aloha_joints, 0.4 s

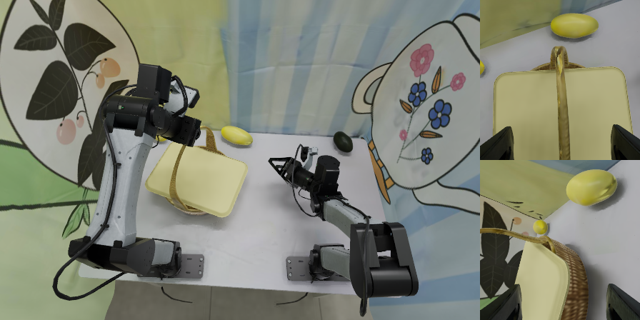R joints 3 71 18 29 -44 52, 302 -95 136, 62 73 -29, 10 -44 -89, 59. L joints -7 78 101 -81 9 12, 289 171 330, 50 -21 -84, -37 -93 1, 66. Camera -127 34 877, 51 -1 -86, 2 -100 2
[-0.117, 1.361, 1.765, -1.415, 0.150, 0.214, 0.67, 0.057, 1.242, 0.321, 0.507, -0.763, 0.905, 0.60]

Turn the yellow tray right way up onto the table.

[-0.127, 1.345, 1.753, -1.399, 0.140, 0.196, 0.66, 0.125, 1.603, 0.141, 1.197, -0.907, 1.338, 0.57]
